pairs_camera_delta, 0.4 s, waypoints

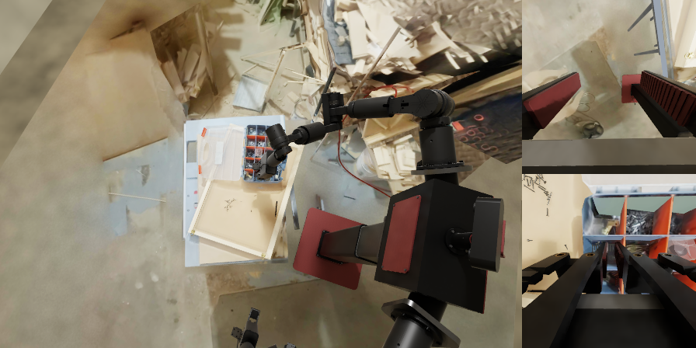R -15 0 1241, -26 21 94, 6 -97 23, 12. L -44 561 990, -2 23 97, 33 -92 22, 86. Camera 1273, 0 -28 -96

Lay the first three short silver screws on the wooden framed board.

R: position x=+4 y=+0 z=+0 rotation rx=+0.6 ry=+0.5 rz=+0.4 grip=+1 | L: position x=+0 y=+0 z=+0
